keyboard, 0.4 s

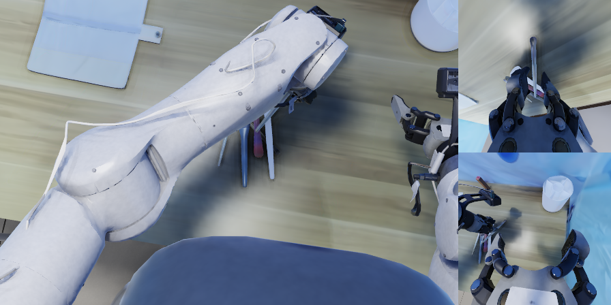R 308 825 216, 0 58 82, 100 2 -2, 121. L 106 983 271, 2 100 3, 78 0 -63, 21. Camera 1030, 0 99 16, 100 0 0

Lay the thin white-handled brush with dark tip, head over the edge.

L> f20 w1 x1
